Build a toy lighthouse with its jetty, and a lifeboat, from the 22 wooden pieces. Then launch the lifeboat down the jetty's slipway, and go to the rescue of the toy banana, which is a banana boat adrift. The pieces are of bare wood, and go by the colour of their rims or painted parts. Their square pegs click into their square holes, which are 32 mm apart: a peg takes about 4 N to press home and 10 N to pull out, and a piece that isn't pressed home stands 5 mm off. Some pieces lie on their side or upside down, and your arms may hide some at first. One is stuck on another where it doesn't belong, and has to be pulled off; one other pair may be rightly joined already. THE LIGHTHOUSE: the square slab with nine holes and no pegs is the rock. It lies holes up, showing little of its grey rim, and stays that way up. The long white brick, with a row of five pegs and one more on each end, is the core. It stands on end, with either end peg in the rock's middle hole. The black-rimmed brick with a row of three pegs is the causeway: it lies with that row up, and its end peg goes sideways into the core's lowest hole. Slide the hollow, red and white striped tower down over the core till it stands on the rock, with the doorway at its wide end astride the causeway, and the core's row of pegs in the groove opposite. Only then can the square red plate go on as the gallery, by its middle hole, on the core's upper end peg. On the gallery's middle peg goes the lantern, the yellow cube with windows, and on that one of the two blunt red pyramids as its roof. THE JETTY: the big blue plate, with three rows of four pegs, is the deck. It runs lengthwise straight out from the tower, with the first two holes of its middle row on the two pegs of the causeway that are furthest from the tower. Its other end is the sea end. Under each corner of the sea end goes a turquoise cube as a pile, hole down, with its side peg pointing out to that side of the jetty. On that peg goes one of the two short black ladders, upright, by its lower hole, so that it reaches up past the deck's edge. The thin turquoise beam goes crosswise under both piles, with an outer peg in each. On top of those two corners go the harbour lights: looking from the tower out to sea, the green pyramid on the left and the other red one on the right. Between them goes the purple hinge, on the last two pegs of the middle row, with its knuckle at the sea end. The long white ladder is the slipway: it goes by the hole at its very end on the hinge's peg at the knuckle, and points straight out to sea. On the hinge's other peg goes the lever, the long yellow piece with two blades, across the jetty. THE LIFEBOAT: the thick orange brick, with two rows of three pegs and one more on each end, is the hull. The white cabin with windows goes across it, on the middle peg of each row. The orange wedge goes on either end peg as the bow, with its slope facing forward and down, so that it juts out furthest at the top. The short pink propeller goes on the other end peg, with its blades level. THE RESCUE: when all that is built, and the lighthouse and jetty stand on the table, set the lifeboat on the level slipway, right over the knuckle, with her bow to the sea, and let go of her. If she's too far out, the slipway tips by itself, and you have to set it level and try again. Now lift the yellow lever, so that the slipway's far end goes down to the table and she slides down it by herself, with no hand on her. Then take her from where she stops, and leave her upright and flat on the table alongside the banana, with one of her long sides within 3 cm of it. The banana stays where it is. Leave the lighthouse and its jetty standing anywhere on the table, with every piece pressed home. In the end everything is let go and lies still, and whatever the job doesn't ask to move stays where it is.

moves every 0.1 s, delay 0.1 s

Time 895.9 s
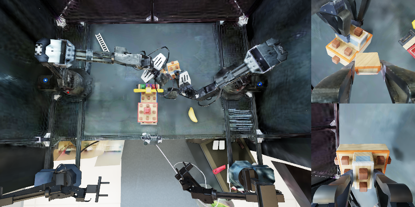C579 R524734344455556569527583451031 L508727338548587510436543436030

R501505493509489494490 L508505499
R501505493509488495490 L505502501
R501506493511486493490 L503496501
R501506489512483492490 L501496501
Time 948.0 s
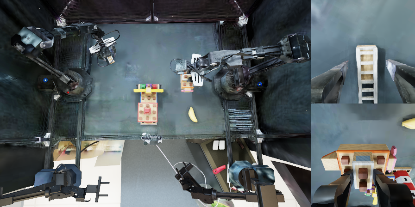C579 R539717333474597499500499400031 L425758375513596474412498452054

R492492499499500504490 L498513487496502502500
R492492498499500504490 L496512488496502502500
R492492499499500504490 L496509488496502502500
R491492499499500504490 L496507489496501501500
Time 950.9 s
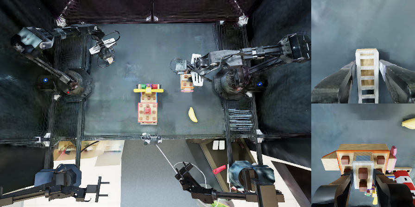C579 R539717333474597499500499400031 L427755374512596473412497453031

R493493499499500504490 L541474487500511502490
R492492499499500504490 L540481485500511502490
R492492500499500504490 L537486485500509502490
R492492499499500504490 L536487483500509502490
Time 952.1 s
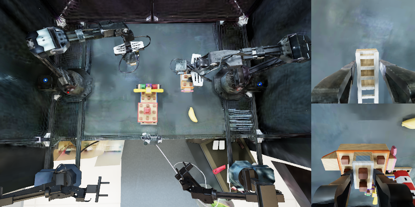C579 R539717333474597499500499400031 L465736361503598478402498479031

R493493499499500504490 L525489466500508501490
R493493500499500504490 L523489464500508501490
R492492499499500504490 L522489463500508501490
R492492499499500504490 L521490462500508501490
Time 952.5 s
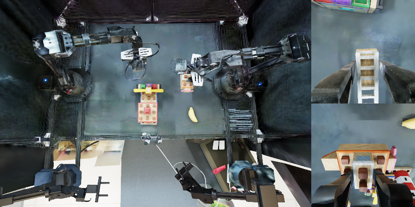C579 R539717333474597499500499400031 L475731351501598480401499487031

R492492499499500504490 L518489460500508501490
R493493499499500504490 L516490461500507501490
R493493499499500504490 L510493472500505501490
R493493499499500504490 L507499476500504501490
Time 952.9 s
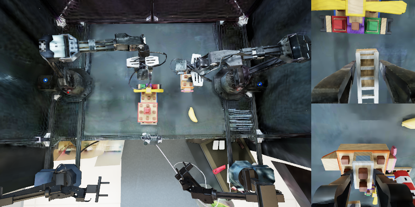C579 R539717333474597499500499400031 L482728340500598481400499495031

R492492499499500504490 L506503478500504501490
R493492499499500504490 L506503478500504501490
R492492499499500504490 L506502477500504500490
R492492499499499504490 L503502484
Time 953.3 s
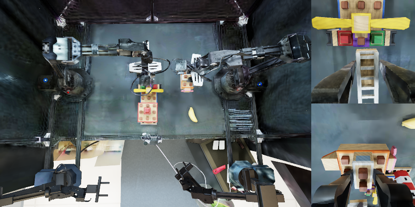C579 R539717333474597499500499400031 L484728334499598483400499498031

R492492499499500504490 L501504491
R493493499499500504490 L499508495
R493494498499500503490 L498511496499501502490
R492493499499500504490 L496512496498502502490
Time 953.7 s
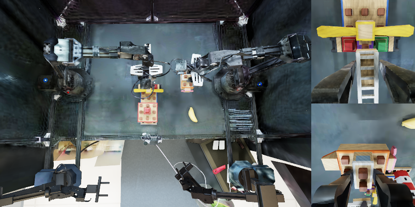C579 R539717333474597499500499400031 L485729333500599483400500498031

R493492499499500504490 L495513496499502503490
R493493499499500504490 L494514496498502503490
R493493499499500504490 L494512495498502503490
R493493499499500504490 L495507495498502502490
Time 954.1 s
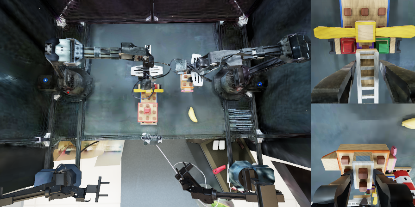C579 R539717333474597499500499400031 L485732332499598482400499499031

R493493499499500503490 L495505497
R492492500499500504490 L495505496
R493492500499500504490 L495505497
R493492499499500504490 L496504497
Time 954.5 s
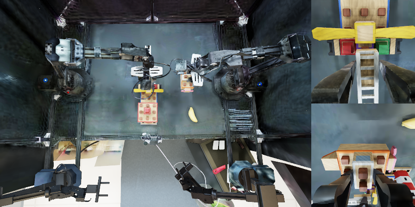C579 R539717333474597499500499400031 L485732332499598482400499499031

R492492499499500504490 L495503496
R492492499499500504490 L496502497
R492493499499500504490 L496503497
R493493500499500504490 L496503497
R493493499499500504490 L497502497
R491492498499500504490 L497502499
R492492499499500504490 L497501497
R493492499499500504490 L497502498
R493493499499500504490 L497503497
R492492500499500504490 L497503498
R492492499499500504490 L496503498
R493492499499500504490 L497502498
R493493499499500504490 L497502498
R492492499499500504490 L497503497
R493492500500500504490 L497502498
R493493499499500504490 L498502498
R492493499499500504490 L497503498
R493493499499500504490 L497502497
R492492499499500504490 L497503498
R492492499499500504490 L497502498
R492492499499500504490 L497501497
R492492499499500504490 L497502498
R493493499499500504490 L497502498
R493493499499500504490 L499502499496500501490
R493493499499500504490 L502500500493499501490
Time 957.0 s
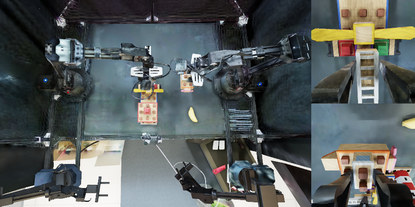C579 R539717333474597499500499400031 L485733331499598481400499500031

R493493499499500504490 L502501502493499501490
R493493499499500504490 L502503501493500501490
R493492499499500504490 L501501497496500501490
R493492499499500504490 L498504494497500502490
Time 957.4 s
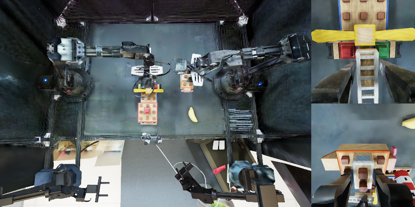C579 R539717333474597499500499400031 L485734331498597474400498499031

R493493499499500504490 L499502495
R492492499499500504490 L498503495
R492492500499500504490 L499504494
R492492499499500504490 L498504495
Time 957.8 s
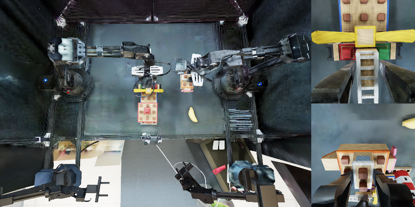C579 R539717333474597499500499400031 L485734331498596473400498498031

R493493499499500504490 L498505494
R493492499499500504490 L498504494
R493493499499500504490 L496506494
R492492499499500504490 L495506496500502502490
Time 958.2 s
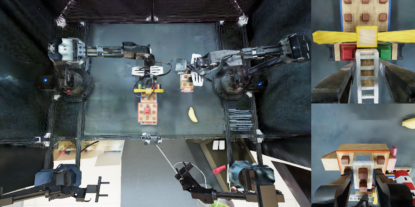C579 R539717333474596499500499400031 L486735331499596473400498498031

R492492498499500504490 L495507496
R493493499499500504490 L496508497
R493493500499500504490 L496508497
R493493499499500504490 L495510499501500503490
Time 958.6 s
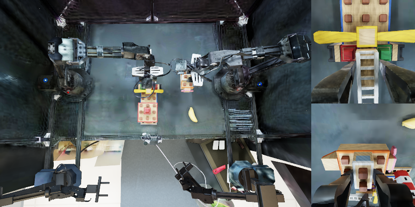C579 R539717333474596499500499400031 L486735330499596473400498498031

R493492499499500504490 L495509499502500502490
R493494499499500503490 L496510498502501502490
R492492499499500504490 L495511499501501503490
R493493499499500504490 L495510499501501503490
R493493500499500504490 L496509498
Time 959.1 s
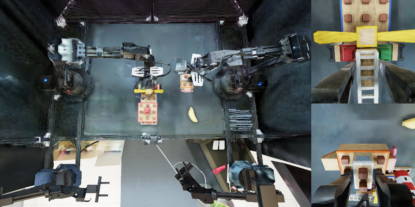C579 R539717333474596499500499400031 L486735330499597474400499498031

R493493499499500504490 L495511498501501503490
R493493499499500504490 L495510498
R493493499499500503490 L496510499
R492493499499500504490 L495511498501501503490
R492493499499500504490 L495510498501500503490
R493493499499500504490 L495510499501500503490
R492493499499500504490 L495510498501501503490
R493493499499500504490 L495510499
R492492499499500504490 L496510498
R493493499499500503490 L495510498500501503490
R493493499499500504490 L495511498
R493493499499500504490 L496510498
R493493499499500504490 L496509498
R493493499499500504490 L495510499500500503490
R493494499499500503490 L497502499501501501490
R493493499499500504490 L498494498502501500490
R493493499499500504490 L497494497503501500490
R493493499499500504490 L497495496
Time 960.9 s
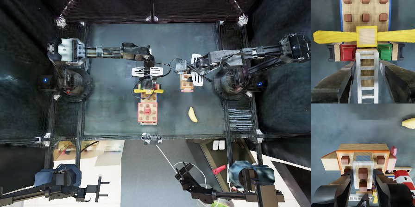C579 R539717333474596499500499400031 L486735331499597476400498498031

R493493499499500504490 L497495496
R492493499499500503490 L496499495501501501490
R493493499499500503490 L496502494
R493494499499500504490 L496504495501502501490
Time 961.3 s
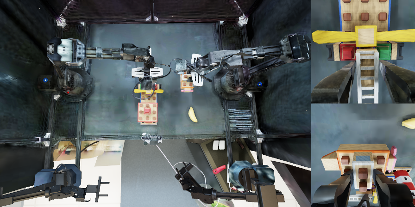C579 R539717333474597499500499400031 L485735331499598478400498498031

R493493499499500504490 L496504496
R492493499499500504490 L495505496
R493493499499500503490 L494507496
R493493500499500504490 L496507498
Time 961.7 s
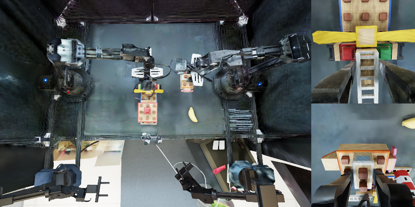C579 R539717333474596499500499400031 L486735331499598478400499499031

R493494499499500503490 L497507500500501503490
R492493499499500504490 L497508499
R493493499499500504490 L495510499500501503490
R493493499499500504490 L495511500500501503490
R493493499499500504490 L495511500500501503490
R492492498499500504490 L496511500500501503490
R492493499499500504490 L495511499500501503490
R493493499499500504490 L495510500
R493493499499500504490 L495511500500500503490
R492493499499500504490 L495511500500500503490
R493493500499500504490 L495512500500501504490
R493494499499499503490 L495510500500501503490
R493494499499500503490 L495511499500501503490
R493493499499500504490 L495511499500501503490
R493493499499500504490 L495511500500500504490
R493493499499500504490 L495511500500501503490
R493493499499500504490 L494511500500501504490
R493493499499500504490 L495512500500501503490
R492493499499500504490 L495510500500501503490
R492494499499500504490 L495510500500501503490
R492493499499500504490 L495511500500501504490
R493493499499500504490 L495511501500500503490
R494494500499500503490 L495511500500500504490
R493493499499500504490 L495511499500501504490
R493492499499500504490 L495510500500500503490
R493494499499500503490 L495511500500501503490
R493493499499500503490 L496503500500500503490
R493493499499500503490 L499494501499499502490
R493494499499500504490 L497495498
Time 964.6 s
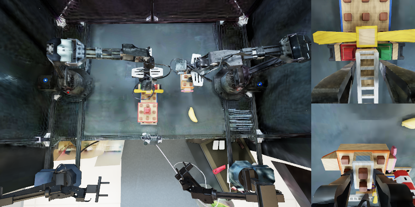C579 R539717333474597499500499400031 L485735330499598478400498499031

R492494499499500504490 L497495495499500501490
R492493500499500504490 L498496495
R493493500499500504490 L499498494
R493494499499500503490 L499498494
R493493499499500504490 L499498496
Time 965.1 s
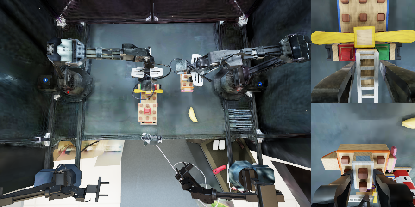C579 R539717333474596499500499400031 L485734330498598478400498499031

R493493499499500504490 L499501495
R493493500499500504490 L498504494499502501490
R492493499499500504490 L497504495
R493493499499500504490 L496504496
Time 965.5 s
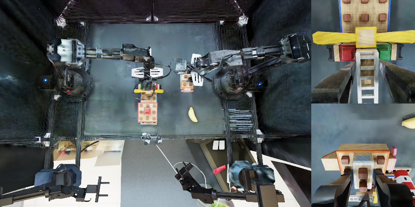C579 R538717333474596499500499400031 L485734330498598478400498499031

R493493499500500503490 L496504496
R493493499499500504490 L497502496
R493494499499500504490 L497502496
R492493499499500504490 L497502496
R493493499499500504490 L497502496
R493494499499500503490 L497503495
R493493499499500504490 L496504496
R493493498499500504490 L496502495
R492493499499500504490 L497503496
R493493499499500504490 L497502497
R493494499499500503490 L497502496
R492493499499500503490 L497502496
R493494499499500503490 L498502497
R493494500500500503490 L498502497
R492493499499500504490 L497502497
R492493499499500504490 L497502497
R493493499499500504490 L497502496
R493494499499500503490 L498503497
R492493499499500504490 L497502497
R492492499499500504490 L498502497
R493493499499500504490 L497502497
R493493499499500504490 L497502497
R493493499499500504490 L497502497
R493493499499500504490 L499501497501501500490
R492493499499500504490 L500501498
R493493499499500504490 L498503498
R493493498499500504490 L497505498501502501490
R492492499499500504490 L497505498
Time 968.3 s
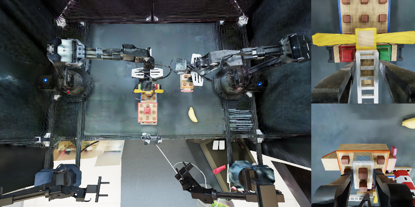C579 R538717333474596499500499400031 L486735330499598478400499499031

R492492499499500504490 L497505499
R493493499499500504490 L497505499500500502490
R493493499499500504490 L497505501
R493494499499500503490 L496506501
